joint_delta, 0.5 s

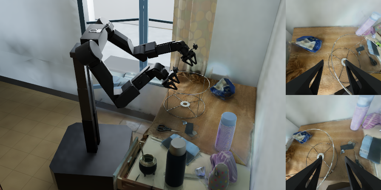R joints -29 -1 20 -100 5 -37 78, 651 -139 274, 78 -7 -62, -24 -95 -19, 59. L joints 50 -14 -14 61 39 -21 -63, 777 160 277, 61 -49 -62, -51 -85 17, 59. Torso joints 60. Base. Camera 564 -1631 1210, -7 82 -56, 100 9 0

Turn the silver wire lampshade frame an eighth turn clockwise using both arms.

R500500503500500500500501 L495500504502503500500502
